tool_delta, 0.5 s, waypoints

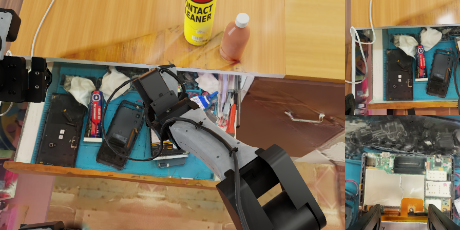R -18 785 295, -7 87 49, 99 0 14, 46. L -261 517 247, 6 89 46, 99 -1 -10, 98. Camera 823, 0 95 32, 100 0 0

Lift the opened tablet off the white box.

R479497451484499493552
